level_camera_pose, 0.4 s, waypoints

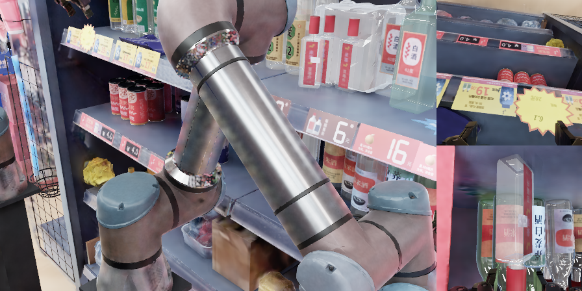R 374 468 745, 43 9 90, -90 0 43, 44. L -416 217 1475, 35 87 36, -75 3 67, 88. Camera 947, 0 40 92, 100 0 0
R594617436543509590410500543044 L396554619535587536425503567088

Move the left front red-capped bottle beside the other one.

R589611427
